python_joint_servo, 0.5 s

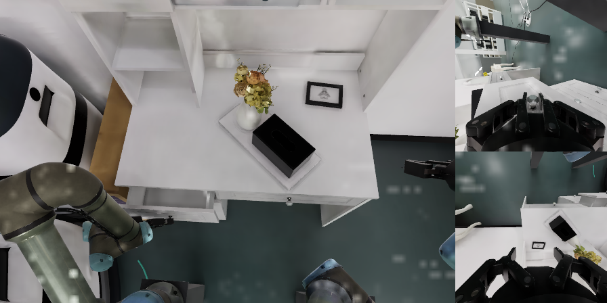R joints 44 -127 110 -96 -69 -41, 378 -366 430, 49 1 -87, -1 100 1, 88. L joints 119 -32 138 -173 -150 35, 298 357 -136, 24 -85 -46, 0 48 -88, 29. Camera 121 41 1057, 39 7 -92, 7 -100 -5
right.servo_j([0.769, -2.211, 1.926, -1.669, -1.211, -0.719])
right.gripper.move(0.088)
left.servo_j([2.071, -0.566, 2.414, -3.017, -2.622, 0.608])
left.gripper.move(0.029)

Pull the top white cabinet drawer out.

left.servo_j([2.205, -0.575, 2.528, -2.930, -2.555, 0.831])
left.gripper.move(0.020)
